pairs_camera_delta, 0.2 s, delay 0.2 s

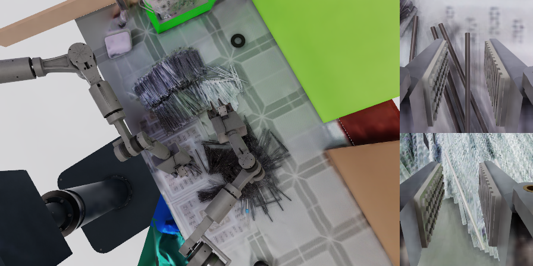R 62 -110 1018, -23 -59 78, 94 -33 3, 23. L -41 141 993, 34 38 86, -84 54 9, 24. Camera 1049, -1 -10 -99

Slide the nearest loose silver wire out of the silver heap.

R: position x=-3 y=-1 z=+4 rotation rx=+0.4 ry=-0.3 rz=+0.0 grip=+2 | L: position x=+2 y=-1 z=+2 rotation rx=+0.1 ry=-0.1 rz=+0.0 grip=+2
